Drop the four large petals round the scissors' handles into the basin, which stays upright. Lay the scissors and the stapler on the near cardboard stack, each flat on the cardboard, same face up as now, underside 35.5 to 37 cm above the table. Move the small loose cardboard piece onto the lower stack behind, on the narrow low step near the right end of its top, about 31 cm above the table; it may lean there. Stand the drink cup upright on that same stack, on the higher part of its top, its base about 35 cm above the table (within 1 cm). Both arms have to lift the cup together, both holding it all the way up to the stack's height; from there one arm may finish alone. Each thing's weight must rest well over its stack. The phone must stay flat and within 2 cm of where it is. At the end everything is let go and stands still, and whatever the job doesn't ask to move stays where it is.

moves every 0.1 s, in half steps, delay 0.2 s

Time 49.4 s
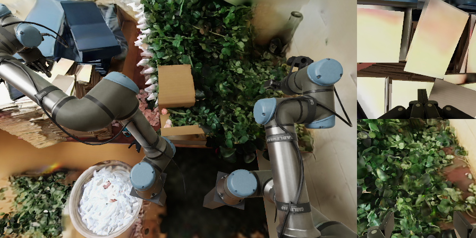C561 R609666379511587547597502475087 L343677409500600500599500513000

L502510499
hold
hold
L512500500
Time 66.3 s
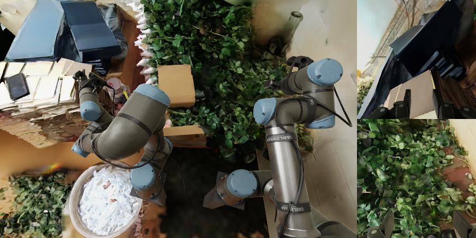C561 R609666379511587547597502475087 L382685422466524591560580501036

L511496499
L509498500
L509498500501500497500
L509496500
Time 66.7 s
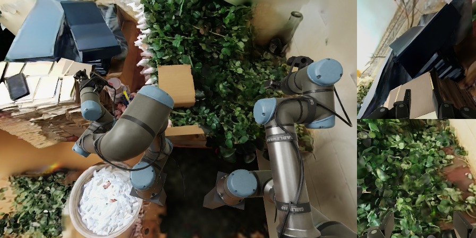C561 R609666379511587547597502475087 L384684421466525591560580501036

L509496500
L509496500
L506498499
L508498498
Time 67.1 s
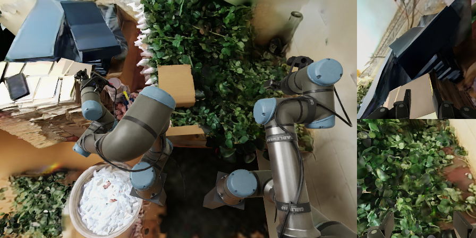C561 R609666379511587547597502475087 L385683421466525591561579501036

L506498499
L509496500
L507498501
L509496500
